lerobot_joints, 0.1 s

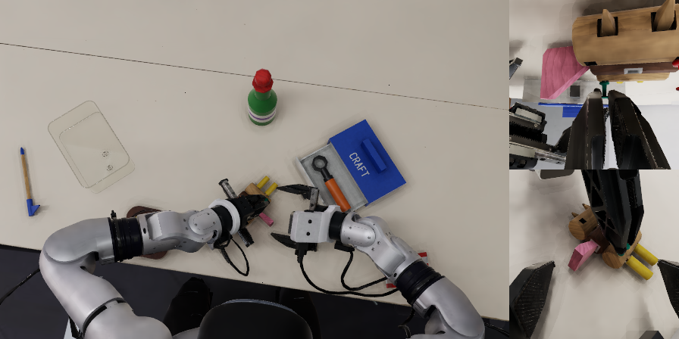R joints -43 -57 62 -3 25 -9 30, 258 -15 35, 17 86 -48, 94 0 34, 80. L joints -56 58 -74 -24 103 -22 -20, 273 17 38, 49 -58 -65, 76 65 -2, 5. Camera 88 7 970, 25 3 -97, 14 -99 0
{"right_j1.pos": -43.2, "right_j2.pos": -56.9, "right_j3.pos": 62.3, "right_j4.pos": -3.5, "right_j5.pos": 25.3, "right_j6.pos": -9.3, "right_j7.pos": 29.6, "right_grip.pos": 98, "left_j1.pos": -56.0, "left_j2.pos": 58.2, "left_j3.pos": -74.2, "left_j4.pos": -24.5, "left_j5.pos": 103.0, "left_j6.pos": -22.1, "left_j7.pos": -20.2, "left_grip.pos": 6}

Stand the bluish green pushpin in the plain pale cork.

{"right_j1.pos": -44.8, "right_j2.pos": -59.2, "right_j3.pos": 61.7, "right_j4.pos": -7.8, "right_j5.pos": 26.8, "right_j6.pos": -5.1, "right_j7.pos": 29.8, "right_grip.pos": 99, "left_j1.pos": -55.6, "left_j2.pos": 58.1, "left_j3.pos": -74.4, "left_j4.pos": -24.7, "left_j5.pos": 103.3, "left_j6.pos": -22.0, "left_j7.pos": -20.7, "left_grip.pos": 23}
